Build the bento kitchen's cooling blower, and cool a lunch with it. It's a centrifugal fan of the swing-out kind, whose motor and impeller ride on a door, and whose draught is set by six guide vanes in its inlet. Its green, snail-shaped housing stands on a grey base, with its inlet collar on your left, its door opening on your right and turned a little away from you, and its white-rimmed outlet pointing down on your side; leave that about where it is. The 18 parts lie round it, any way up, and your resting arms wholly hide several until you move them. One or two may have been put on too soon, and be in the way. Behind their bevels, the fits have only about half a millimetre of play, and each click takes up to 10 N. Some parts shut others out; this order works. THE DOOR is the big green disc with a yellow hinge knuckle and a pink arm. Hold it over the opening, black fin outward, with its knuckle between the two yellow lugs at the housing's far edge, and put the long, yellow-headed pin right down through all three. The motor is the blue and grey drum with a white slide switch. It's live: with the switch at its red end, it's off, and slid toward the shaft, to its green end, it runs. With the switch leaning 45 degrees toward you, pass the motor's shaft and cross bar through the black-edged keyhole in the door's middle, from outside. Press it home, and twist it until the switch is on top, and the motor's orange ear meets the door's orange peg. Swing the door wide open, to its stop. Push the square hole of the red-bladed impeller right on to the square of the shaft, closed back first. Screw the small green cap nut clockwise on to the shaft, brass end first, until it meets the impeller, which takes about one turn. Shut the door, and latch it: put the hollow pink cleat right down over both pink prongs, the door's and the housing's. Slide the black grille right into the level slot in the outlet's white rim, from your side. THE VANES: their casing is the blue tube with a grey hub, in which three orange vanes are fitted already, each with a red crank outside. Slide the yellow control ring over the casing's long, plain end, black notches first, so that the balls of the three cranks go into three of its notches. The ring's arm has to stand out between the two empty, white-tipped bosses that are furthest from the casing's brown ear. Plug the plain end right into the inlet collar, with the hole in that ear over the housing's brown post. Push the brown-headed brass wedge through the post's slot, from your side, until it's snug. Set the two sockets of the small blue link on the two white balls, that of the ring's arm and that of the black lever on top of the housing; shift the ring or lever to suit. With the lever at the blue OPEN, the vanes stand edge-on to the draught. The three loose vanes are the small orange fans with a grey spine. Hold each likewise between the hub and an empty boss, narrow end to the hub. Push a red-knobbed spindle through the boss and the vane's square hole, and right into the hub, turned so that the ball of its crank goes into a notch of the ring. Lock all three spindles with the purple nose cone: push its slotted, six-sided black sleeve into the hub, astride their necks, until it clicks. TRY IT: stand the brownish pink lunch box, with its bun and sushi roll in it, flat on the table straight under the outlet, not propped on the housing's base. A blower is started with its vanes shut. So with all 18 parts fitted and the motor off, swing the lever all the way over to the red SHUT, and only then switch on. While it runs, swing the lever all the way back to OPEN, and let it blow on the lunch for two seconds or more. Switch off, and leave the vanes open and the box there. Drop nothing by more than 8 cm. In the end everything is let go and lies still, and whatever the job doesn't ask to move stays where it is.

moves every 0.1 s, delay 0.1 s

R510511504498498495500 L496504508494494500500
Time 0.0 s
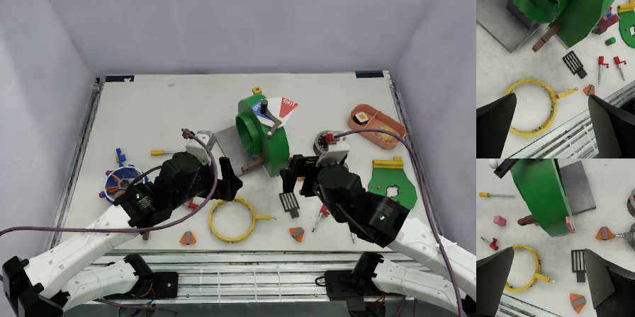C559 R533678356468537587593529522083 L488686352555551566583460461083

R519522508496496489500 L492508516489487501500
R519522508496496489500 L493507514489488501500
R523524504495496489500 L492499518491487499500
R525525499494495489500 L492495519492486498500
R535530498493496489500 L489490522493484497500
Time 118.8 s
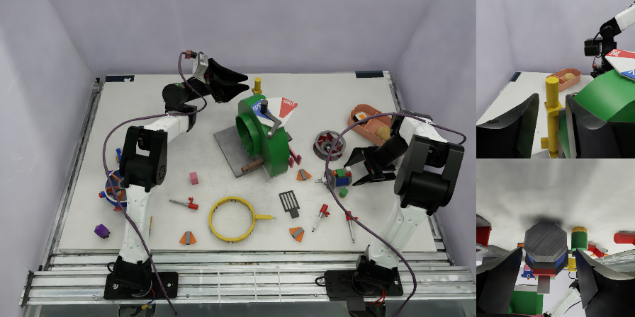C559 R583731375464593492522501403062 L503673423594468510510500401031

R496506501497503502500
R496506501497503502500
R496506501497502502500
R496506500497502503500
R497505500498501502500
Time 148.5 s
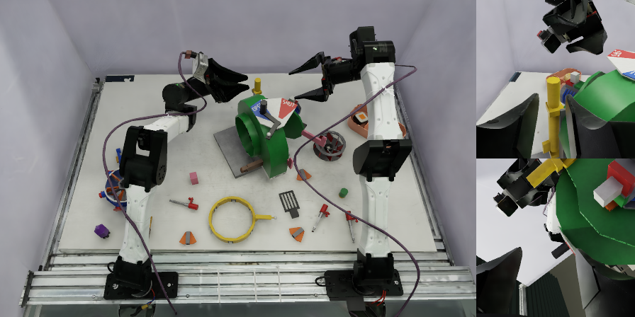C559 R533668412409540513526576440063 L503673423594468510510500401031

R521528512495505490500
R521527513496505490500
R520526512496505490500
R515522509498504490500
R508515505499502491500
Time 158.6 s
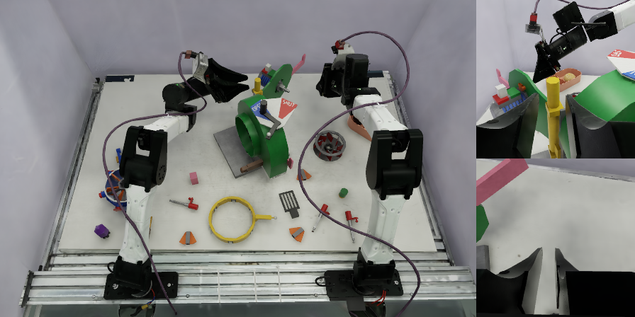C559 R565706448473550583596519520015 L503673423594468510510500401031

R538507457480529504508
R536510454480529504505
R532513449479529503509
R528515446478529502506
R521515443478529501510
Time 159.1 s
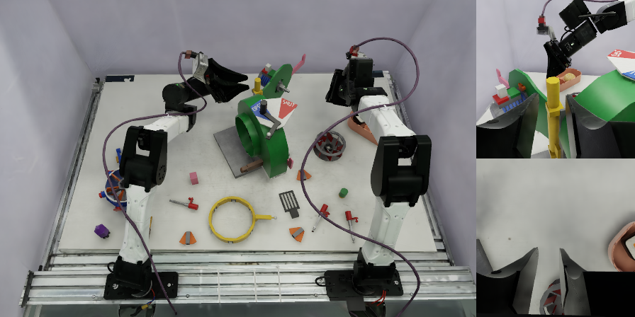C559 R573708437493565576597523489026 L503673423594468510510500401031

R514515439477528500507
R502517438478526498510
R491517438478523496506
R490515444481519495500
R489515450484515494500
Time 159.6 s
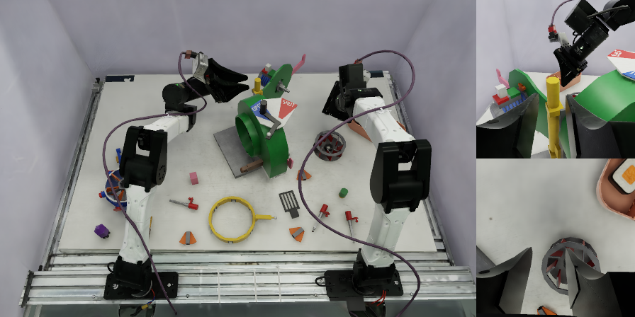C559 R572714422510579560591517462039 L503673423594468510510500401031

R491514456487512493500
R493512462489511493500
R495509467491509493500
R500506472492508493500
R505509476493507494500
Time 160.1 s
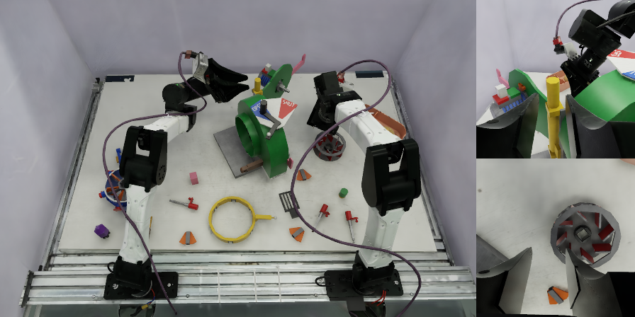C559 R562718413516585550589509456039 L503673423594468510510500401031

R509512480493506495500
R511514483494506495500
R511516484493505495500
R510518484493504495500
R510520485493504495500
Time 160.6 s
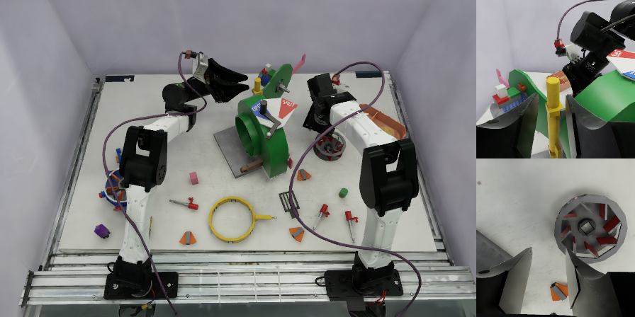C559 R560719412518585549589507455039 L503673423594468510510500401031

R508521486493504495500
R509520486494504495500
R510517487495504495500
R511513488495505496500
R512511489496505496500
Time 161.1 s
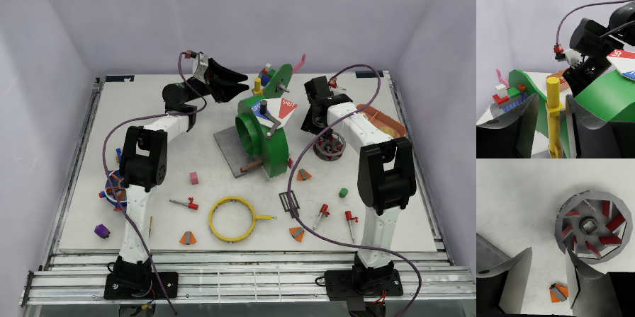C559 R559722411518586548590505456039 L503673423594468510510500401031

R512510489496505496500
R512510489496505496500
R510509489496504496500
R507507491496503497500
R505504493497502498500
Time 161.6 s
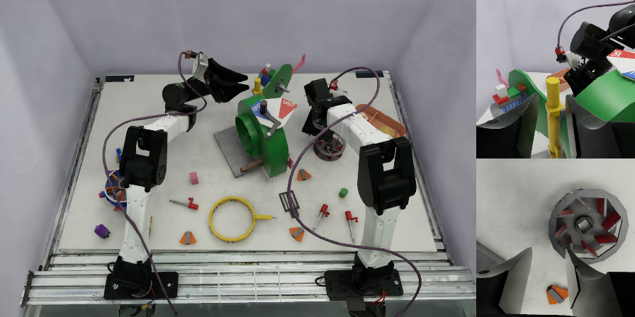C559 R561724410521586546588503453039 L503673423594468510510500401031

R503503494497501499500
R502502496
R501501497
hold
hold
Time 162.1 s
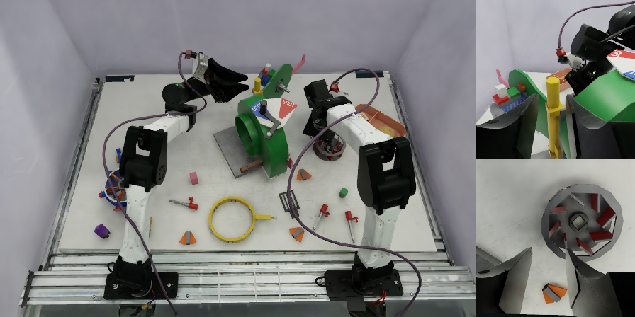C559 R562724408523587543588500452039 L503673423594468510510500401031

hold
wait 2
R501499501498507502500
R502499501495515505500
R503495504494523506500
R504488509495527507500
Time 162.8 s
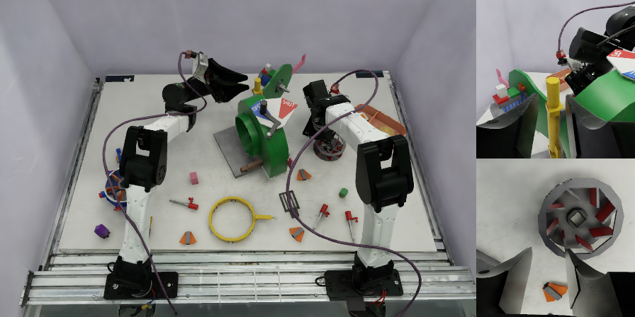C559 R561726407525589538585499447039 L503673423594468510510500401031

R505483508496529507500
R506481506496530506500
R506481501495530505500
R507482498494530504500
R509484496495530503500
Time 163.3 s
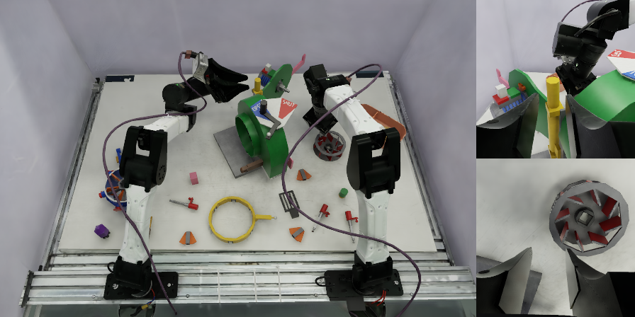C559 R562721414528592527564503423039 L503673423594468510510500401031

R510486495495529503500
R513492497497528502500
R515497500498526502500
R512500499498520501500
R511502498499513501500
